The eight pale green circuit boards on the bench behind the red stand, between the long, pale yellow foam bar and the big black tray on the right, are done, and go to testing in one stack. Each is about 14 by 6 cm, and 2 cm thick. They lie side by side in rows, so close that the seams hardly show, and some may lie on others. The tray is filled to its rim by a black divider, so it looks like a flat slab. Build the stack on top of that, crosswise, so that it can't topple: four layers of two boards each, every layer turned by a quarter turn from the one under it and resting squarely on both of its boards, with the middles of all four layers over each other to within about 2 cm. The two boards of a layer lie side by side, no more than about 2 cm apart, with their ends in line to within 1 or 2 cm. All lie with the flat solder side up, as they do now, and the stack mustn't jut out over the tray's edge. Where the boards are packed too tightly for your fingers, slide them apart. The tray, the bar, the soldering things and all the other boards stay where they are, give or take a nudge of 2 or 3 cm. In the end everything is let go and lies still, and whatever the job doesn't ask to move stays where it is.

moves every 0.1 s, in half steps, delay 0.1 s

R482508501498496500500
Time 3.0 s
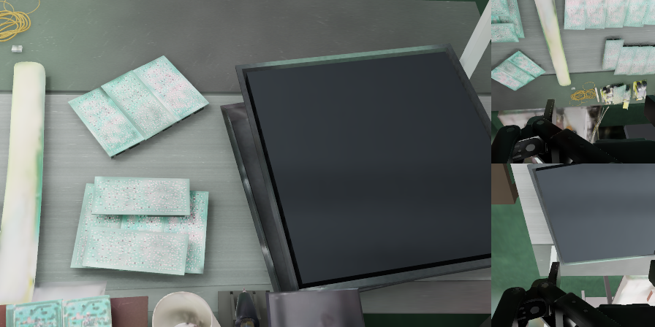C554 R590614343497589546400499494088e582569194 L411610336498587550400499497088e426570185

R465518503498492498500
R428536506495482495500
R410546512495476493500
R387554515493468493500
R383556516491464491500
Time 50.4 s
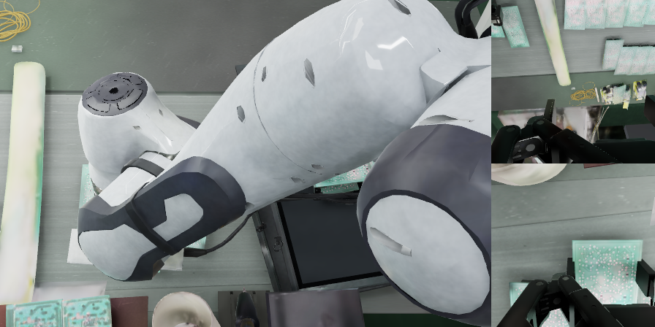C554 R475710353500600496400500502060e546565300 L411610336498587550400499497088e426570185

R519426507500498500490
R539406511498496500490
R579412527498492502490
R601428532498490502490
R618448539500490502490
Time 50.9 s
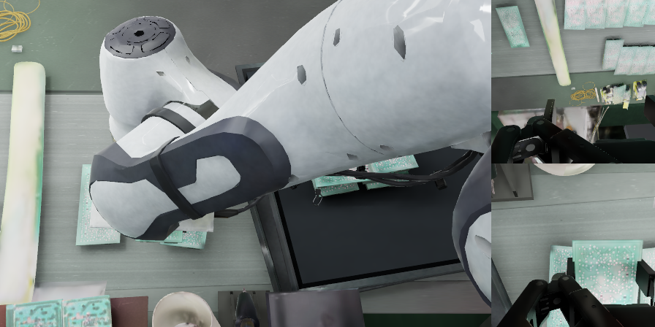C554 R490690359501600496400500497060e555555293 L411610336498587550400499497088e426570185

R618452539500488500490
R616456538500488500490
R618456541500488502490
R618458541500488502490
R620456541500488500490
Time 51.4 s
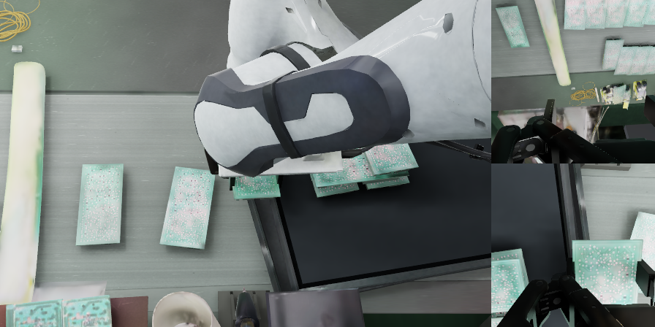C554 R521678370501600496401500487060e567548285 L411610336498587550400499497088e426570185

R608464537500490500490
R598472534500492502490
R566492521
R540506516
R509508505
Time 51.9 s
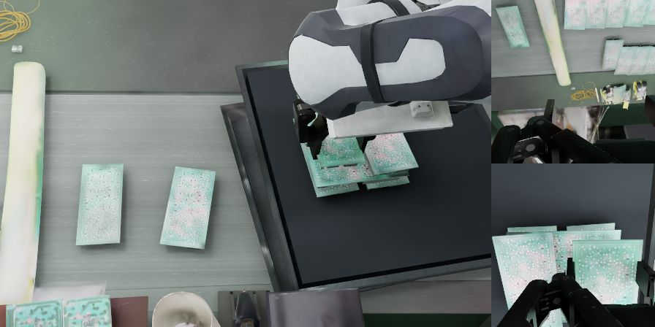C554 R543674377501600496402500481060e573546282 L411610336498587550400499497088e426570185

R503502505
R500496502
R500496502
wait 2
R500508502
R500520502
R500532502
R500534502
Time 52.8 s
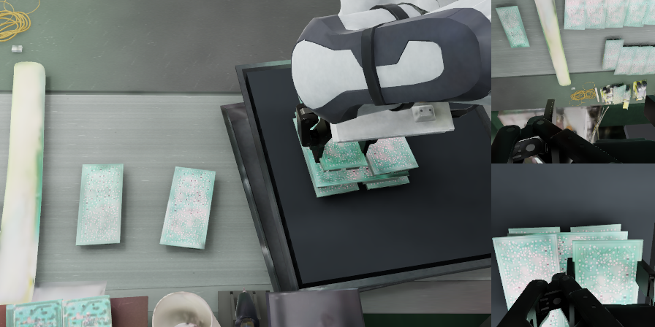C554 R544676377500600496402500481060e573547284 L411610336498587550400499497088e426570185

R502524502
R502516502
R502510502
R500508502
R500506502500498498514
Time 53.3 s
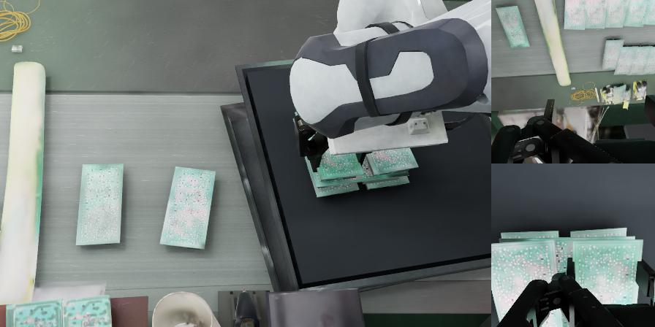C554 R544681377500600496402500481060e573548287 L411610336498587550400499497088e426570185

R500504502500498498506
R500502502500500500506
hold
hold
hold
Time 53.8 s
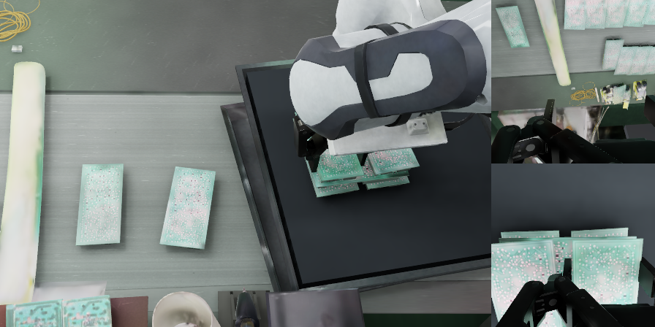C554 R544682377501600496402500481066e573548286 L411610336498587550400499497088e426570185

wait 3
R500482500
R500464500
R492430497500504500500
R483412494500506500500
R457434490500508500522
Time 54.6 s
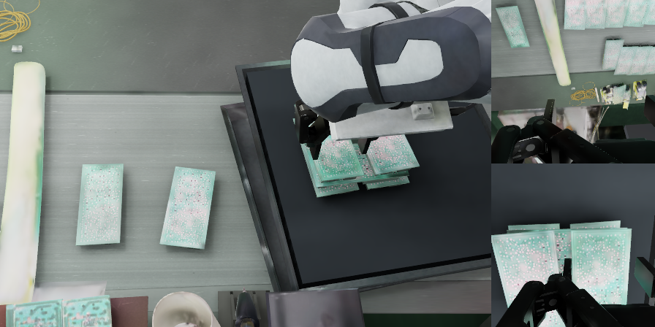C554 R542670378500600497402500483066e573547283 L411610336498587550400499497088e426570185

R439466489498510500522
R413520490500512500520
R400544492502516500510
R392566491502518498500
R394572493502520498500
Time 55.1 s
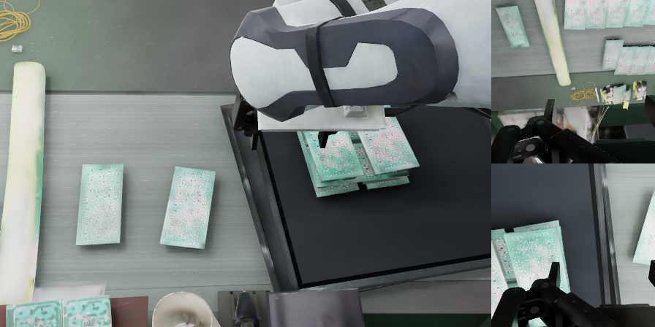C554 R519674375500600498400500495088e567549285 L411610336498587550400499497088e426570185

R397572498504518499500
R400576496504516501500
R414576494502514498500
R428576498502512498500
R461558503502506498500
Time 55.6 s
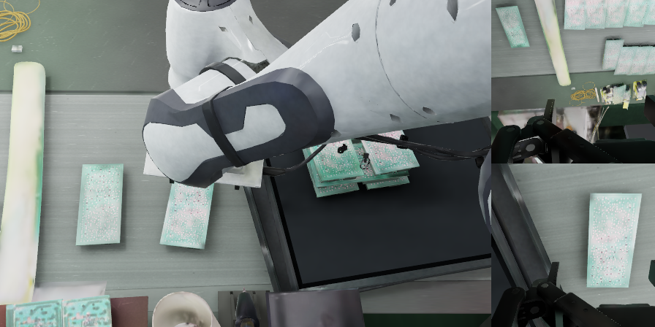C554 R494694372500600499400500509088e557558298 L411610336498587550400499497088e426570185

R483544504
R501516504
R499502504
hold
hold
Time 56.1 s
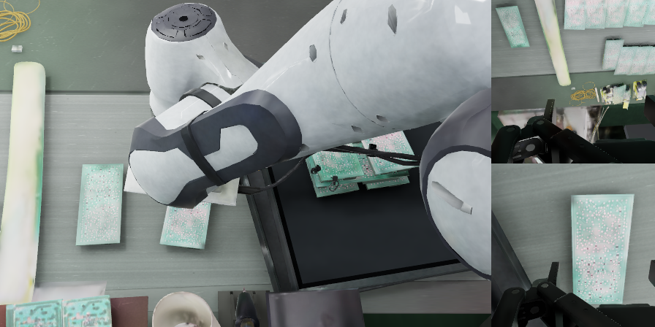C554 R492700373500600500400500510088e553563302 L411610336498587550400499497088e426570185

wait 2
R502512500
R502526500
R500542502
R497548506
R497540506
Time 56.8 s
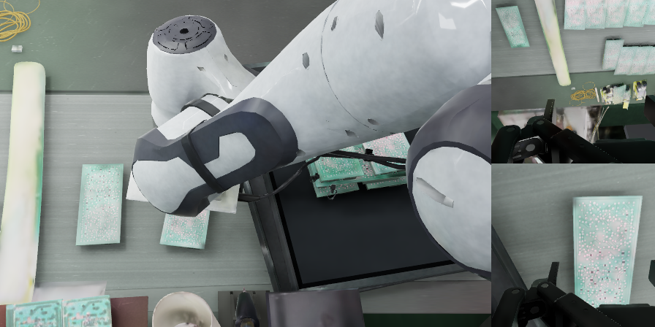C554 R492707373501600500400501510088e551565305 L411610336498587550400499497088e426570185

R497532504
R500514502500502500460
R498504502500502500460
R497498504500500500460
R500500500500500500460
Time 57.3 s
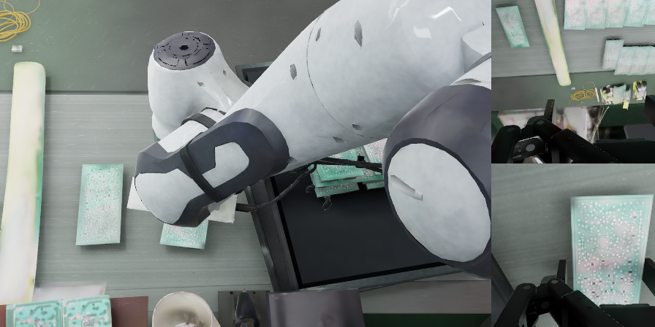C554 R492710373501600500401501510066e550568307 L411610336498587550400499497088e426570185

R500500500500500500460
R500500500500500500460
R500500500500500500460
R500482500500500500460
R500462500
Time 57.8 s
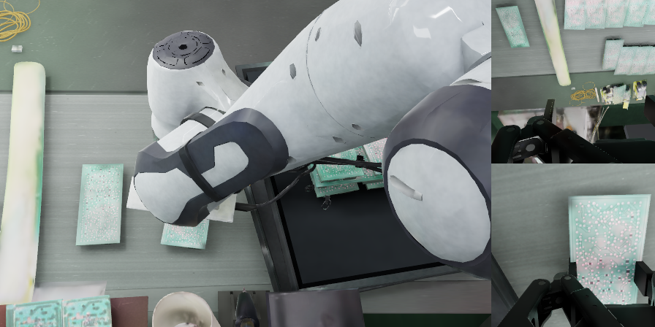C554 R492710373501600500401501510057e551566305 L411610336498587550400499497088e426570185

R506418501500512500490
R510392501500526502490
R529376508500542500490
R546380517500554500490
R575398531500562500490
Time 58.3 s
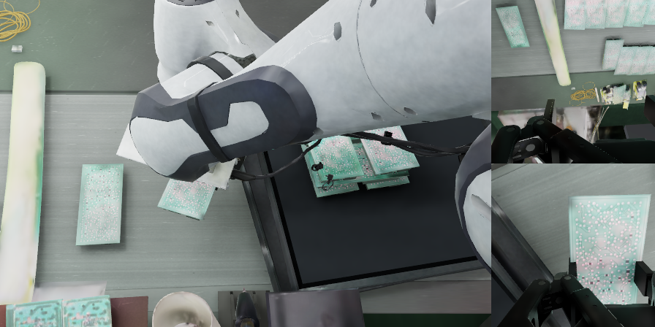C554 R498683376500600500408500540057e557556296 L411610336498587550400499497088e426570185

R590414537500564500490
R609444543498566500490
R612460548500566500490
R618478551500564500490
R618484551500562500490
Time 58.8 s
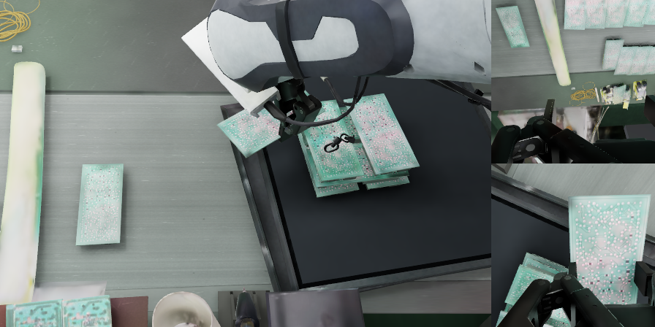C554 R527668388500600500450500586057e566550290 L411610336498587550400499497088e426570185

R609492547500550500490
R599496546500540500490
R564510531500526500490
R539518522500512500490
R509512509
